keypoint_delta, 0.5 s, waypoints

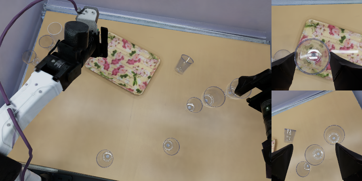R 359 497 142, 31 44 84, 88 20 -43, 83. L -142 586 333, 17 56 81, 98 -1 -19, 63. Camera 757, 0 97 24, 100 0 0

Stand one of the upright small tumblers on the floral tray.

R500500500 L507499556482499504517496498
